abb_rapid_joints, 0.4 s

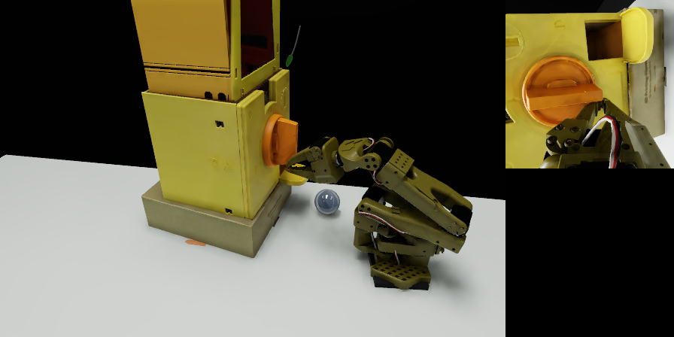R joints 28 -99 72 48 0, 158 -84 150, 82 -45 -35, -30 20 -93, 0. Camera 141 453 446, 13 -86 -50, -99 -12 -5
MoveAbsJ [28.5,-99.4,72.1,48.0,-0.3], vmax, fine, tool0;
g_MoveTo 0.0;

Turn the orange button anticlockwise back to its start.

MoveAbsJ [29.4,-99.2,72.2,47.7,-0.1], vmax, fine, tool0;
